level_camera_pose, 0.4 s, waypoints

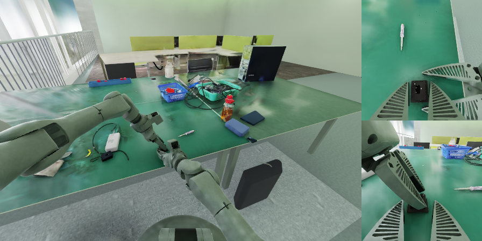R -86 585 606, -40 42 81, 90 0 45, 69. L -95 569 627, 44 87 22, 44 0 -90, 47. Base. Camera 608, 0 54 84, 100 -1 0
R478646401460542581590500545069 L476642407544587522544500410047 B500500500

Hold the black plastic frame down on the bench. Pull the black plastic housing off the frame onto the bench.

R478648401460542581590500544068 L476643407544587522544500410046
